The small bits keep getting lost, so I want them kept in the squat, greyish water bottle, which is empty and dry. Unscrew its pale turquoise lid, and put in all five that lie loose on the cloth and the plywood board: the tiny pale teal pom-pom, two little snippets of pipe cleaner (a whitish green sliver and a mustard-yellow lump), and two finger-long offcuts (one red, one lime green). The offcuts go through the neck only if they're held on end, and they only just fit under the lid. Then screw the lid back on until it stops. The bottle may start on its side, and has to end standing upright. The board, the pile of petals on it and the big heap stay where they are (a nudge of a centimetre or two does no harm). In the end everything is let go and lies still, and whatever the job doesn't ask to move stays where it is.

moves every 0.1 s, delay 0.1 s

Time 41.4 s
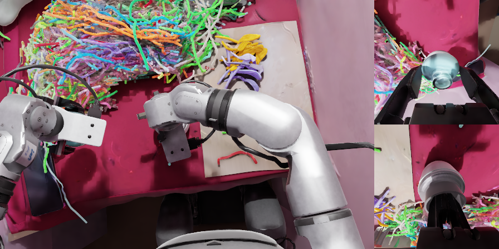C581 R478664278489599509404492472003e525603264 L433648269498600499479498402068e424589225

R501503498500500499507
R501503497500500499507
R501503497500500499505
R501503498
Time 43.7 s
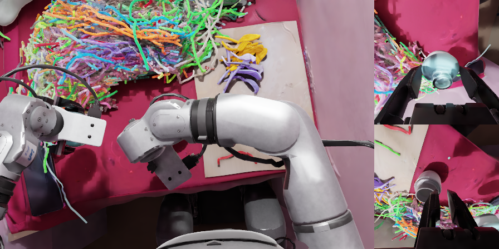C581 R476653262499600507418503443026e520595263 L433648269498600499479498402068e424589225

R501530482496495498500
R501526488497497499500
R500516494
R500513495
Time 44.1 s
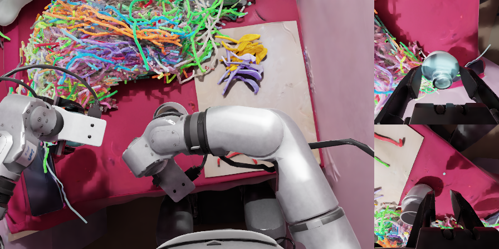C581 R476661257501600502421502438027e518601262 L433648269498600499479498402068e424589225

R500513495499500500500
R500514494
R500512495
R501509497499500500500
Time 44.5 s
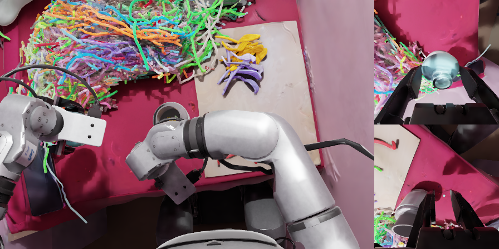C581 R477666255501600502421502438027e518604261 L433648269498600499479498402068e424589225

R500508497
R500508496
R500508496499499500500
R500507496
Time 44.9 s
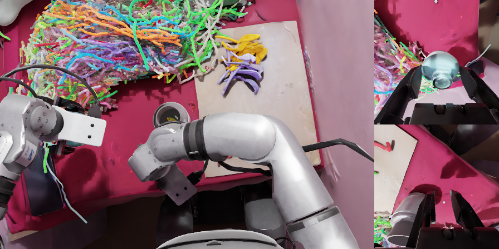C581 R477669254501600501422502438027e517605260 L433648269498600499479498402068e424589225

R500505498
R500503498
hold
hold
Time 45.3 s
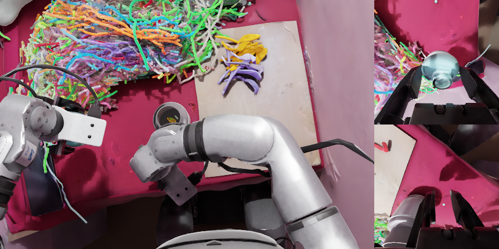C581 R477670254501600501422502438027e517606260 L433648269498600499479498402068e424589225

hold
R493499501505504502500
R486497504512508504500
R483497507518509506500
R482497508519508508500
R485500512519505511500
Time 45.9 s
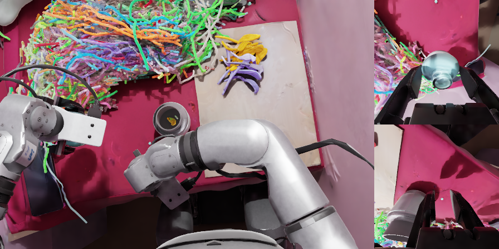C581 R472670255496598518416507445027e515607259 L433648269498600499479498402068e424589225

R486502514519503513500
R488502515518499514500
R489500516515497513500
R491500513511495511500
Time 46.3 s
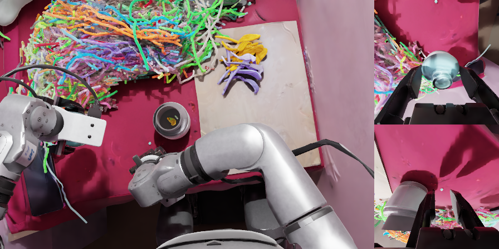C581 R468671259485592536415506448027e515609258 L433648269498600499479498402068e424589225

R493499511509496508500
R495499509507496507500
R495499508506496507500
R496500508505496507500
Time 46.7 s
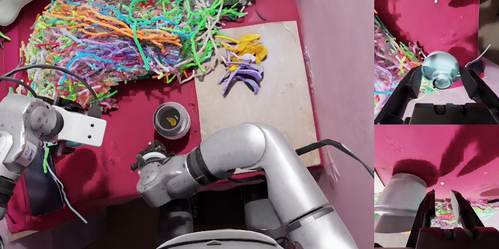C581 R466671264474585545417503445027e517610258 L433648269498600499479498402068e424589225

R495500507506496506500
R496499506505496505500
R497499503503497503500
R498499500
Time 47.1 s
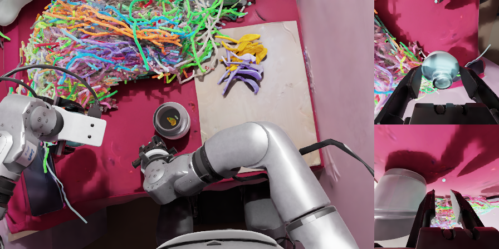C581 R465671266467581548419502442027e518611259 L433648269498600499479498402068e424589225

hold
hold
R499504499500499501494
R499509499500499500494
